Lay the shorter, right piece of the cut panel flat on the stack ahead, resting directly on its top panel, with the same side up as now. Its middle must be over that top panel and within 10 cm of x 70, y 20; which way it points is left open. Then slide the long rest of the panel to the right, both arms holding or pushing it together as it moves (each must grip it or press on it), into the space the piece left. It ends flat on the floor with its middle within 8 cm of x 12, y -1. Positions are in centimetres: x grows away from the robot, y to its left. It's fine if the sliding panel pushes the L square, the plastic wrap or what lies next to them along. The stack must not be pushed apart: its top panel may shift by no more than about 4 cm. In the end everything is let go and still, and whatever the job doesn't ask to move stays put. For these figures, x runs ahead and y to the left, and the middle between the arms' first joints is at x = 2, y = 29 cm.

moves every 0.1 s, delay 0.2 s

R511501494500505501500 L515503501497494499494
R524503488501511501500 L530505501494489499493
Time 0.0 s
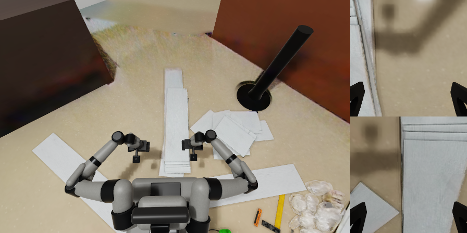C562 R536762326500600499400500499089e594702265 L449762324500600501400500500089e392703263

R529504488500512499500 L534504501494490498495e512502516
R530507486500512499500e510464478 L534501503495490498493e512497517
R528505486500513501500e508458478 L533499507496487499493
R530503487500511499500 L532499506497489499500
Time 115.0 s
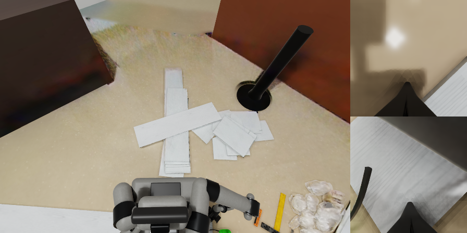C562 R565832212461566436432526569000e596716240 L384835173468595499432477569000e452760224

R500501502 L499501514502500495500
R500502504 L500501511501500495500
R500502509500501501500 L501501509501500495500
R500501513501503501500 L501502511501500494500
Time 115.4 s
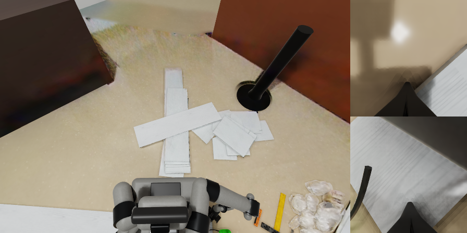C562 R565832212461566436432526568000e596716241 L384835177474596499431482570000e450760226

R499501519501504501500 L502502513502500496500
R499501524502504501500 L502502515
R500501527503506501500 L502501516
R499501526503508502500 L504502516e499499517
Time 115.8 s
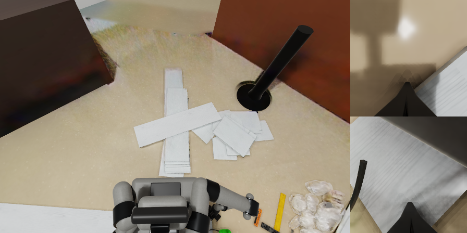C562 R565832215459565436433526570000e596717241 L384835179479598499430486570000e448760228

R499501525503509502500 L505502516e498499517
R498501526503510502500 L503502516
R498501527503510503500 L503502516
R498501527504510503500 L504503516
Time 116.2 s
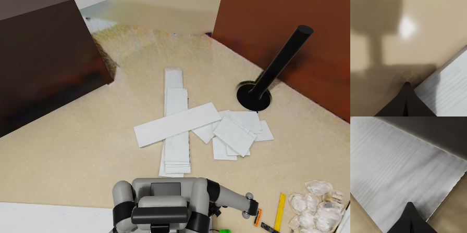C562 R565832222452565441439524576000e596718242 L385835183480598498430487570000e448759232

R497501526504510502500 L505503516
R497501525504511502500 L505503516
R497501526504511502500 L505503515
R497501526504511502500 L505502514
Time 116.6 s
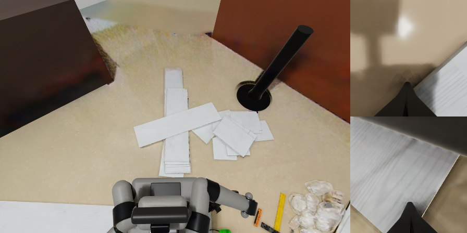C562 R565832230443565449449520583000e595719242 L384835187478598499430485570000e449759235

R496502525504510502500 L505502514e499497515
R496501525504510503500 L505503514e499497516
R496501526504511502500 L503502516
R495501526504511502500 L503502516
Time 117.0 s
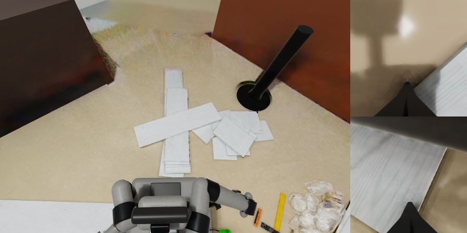C562 R565832238436565459459516590000e595720242 L386835191479598498430486570000e449759239

R496501523504511502500 L504502515
R496502524504511502500 L505503514
R496502524504511501500 L505503514
R495501523503511501500 L505502514
